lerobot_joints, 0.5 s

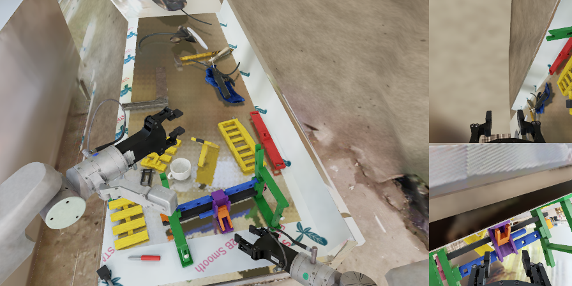R joints 106 51 -143 -134 -77 34 31, 393 -51 57, 73 57 -37, -46 82 34, 47. L joints -100 62 95 -101 -8 -12 -7, 547 89 305, 62 -79 -4, -6 1 -100, 39. Camera 121 71 694, 68 -10 -73, -15 -99 0
{"right_j1.pos": 105.7, "right_j2.pos": 50.9, "right_j3.pos": -142.8, "right_j4.pos": -134.2, "right_j5.pos": -76.8, "right_j6.pos": 34.2, "right_j7.pos": 31.2, "right_grip.pos": 67, "left_j1.pos": -100.1, "left_j2.pos": 62.3, "left_j3.pos": 94.7, "left_j4.pos": -101.4, "left_j5.pos": -8.2, "left_j6.pos": -12.5, "left_j7.pos": -6.6, "left_grip.pos": 56}

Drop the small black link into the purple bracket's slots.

{"right_j1.pos": 105.7, "right_j2.pos": 50.9, "right_j3.pos": -142.8, "right_j4.pos": -134.2, "right_j5.pos": -76.8, "right_j6.pos": 34.2, "right_j7.pos": 31.2, "right_grip.pos": 68, "left_j1.pos": -84.5, "left_j2.pos": 63.4, "left_j3.pos": 90.7, "left_j4.pos": -101.5, "left_j5.pos": -34.6, "left_j6.pos": -8.5, "left_j7.pos": 12.8, "left_grip.pos": 57}
